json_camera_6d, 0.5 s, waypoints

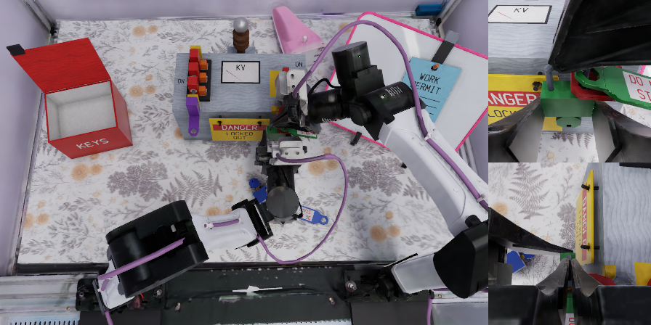R 67 -81 733, -88 12 45, -2 -98 22, 4. L 69 -61 789, -2 -96 27, 100 -2 1, 42. Camera 893, 0 -31 -95
{"right": {"position": [0.067, -0.081, 0.733], "rotation": [-0.468, -0.184, -0.865, -0.024, -0.975, 0.220], "gripper": 0.004}, "left": {"position": [0.069, -0.061, 0.789], "rotation": [0.004, -0.274, -0.962, 1.000, -0.023, 0.010], "gripper": 0.042}}

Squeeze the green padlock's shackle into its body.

{"right": {"position": [0.070, -0.078, 0.743], "rotation": [-0.502, -0.220, -0.837, -0.014, -0.965, 0.262], "gripper": 0.000}, "left": {"position": [0.069, -0.060, 0.794], "rotation": [0.010, -0.277, -0.961, 1.000, -0.017, 0.016], "gripper": 0.056}}
